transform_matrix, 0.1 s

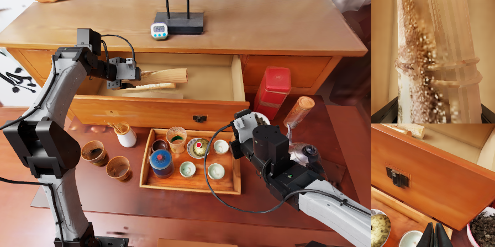R 349 -120 179, 85 31 -42, 42 -89 19, 4. L 545 250 199, 51 -45 -74, -84 -5 -55, 56. Camera 13 -1 698, 56 6 -83, 6 -100 -3
right matrix: 0.312 0.420 0.852 0.349 0.335 -0.888 0.315 -0.120 0.889 0.187 -0.418 0.179; gripper: 0.004
left matrix: -0.207 -0.837 0.507 0.545 -0.892 -0.051 -0.448 0.250 0.401 -0.545 -0.736 0.199; gripper: 0.056

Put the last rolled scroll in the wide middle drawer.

right matrix: 0.374 0.251 0.893 0.355 0.237 -0.957 0.170 -0.128 0.897 0.148 -0.417 0.141
left matrix: -0.191 -0.818 0.543 0.572 -0.891 -0.088 -0.446 0.261 0.412 -0.569 -0.712 0.185; gripper: 0.045
